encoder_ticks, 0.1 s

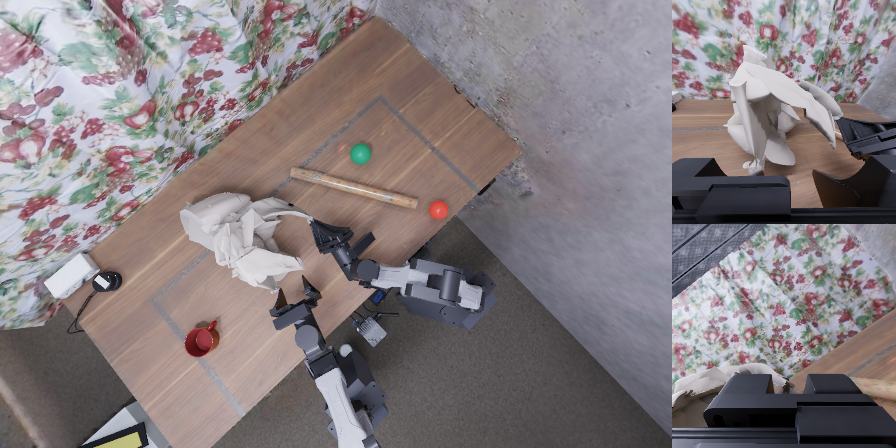R joints 34 124 58 89 42 21, 500 -38 165, 94 -17 29, 2 -83 -56, 8. L joints -16 82 37 32 1 -10, 409 124 142, 93 -28 -22, -25 -95 17, 73. Camera 312 47 1230, 13 -12 -98, -69 -73 0
2432,3464,2709,3059,2524,2282,8,1871,2978,2475,2407,2060,1938,73

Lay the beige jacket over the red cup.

2430,3465,2712,3045,2528,2284,0,1862,2984,2451,2474,1966,2011,74
